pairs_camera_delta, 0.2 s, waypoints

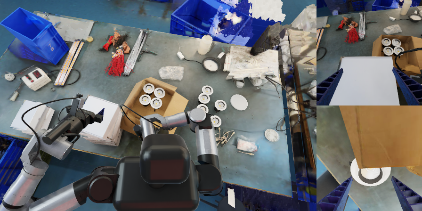R -43 235 1104, -2 39 92, 57 -75 33, 78. L -325 4 816, 20 -51 84, 96 29 -5, 103. Camera 1213, 2 -39 -92

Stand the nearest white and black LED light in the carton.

R: position x=-1 y=+4 z=+5 rotation rx=-0.1 ry=-0.2 rz=-0.2 grip=-1
